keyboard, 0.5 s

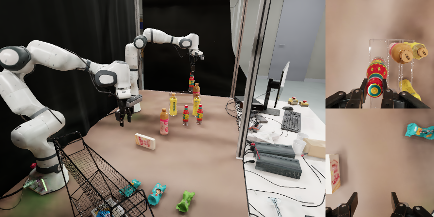R -217 534 1049, -1 100 0, -51 -1 -86, 60. L 282 434 1897, 1 100 -1, -1 -1 -100, 27. Camera 805, 0 39 92, 100 0 0

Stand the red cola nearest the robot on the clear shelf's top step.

L> d3 f27 s1 x27
